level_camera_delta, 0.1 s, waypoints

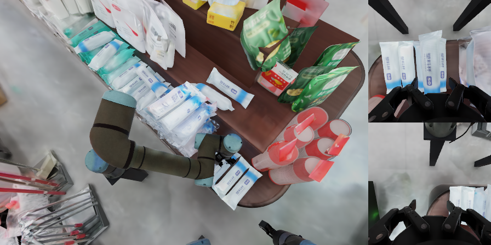R 346 947 -183, 0 100 0, -71 0 70, 88. L 167 1021 185, 0 100 0, -67 0 74, 88. Camera 1188, -4 93 36, 100 5 0

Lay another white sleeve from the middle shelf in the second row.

R500499499501500500500 L522426566500523500500
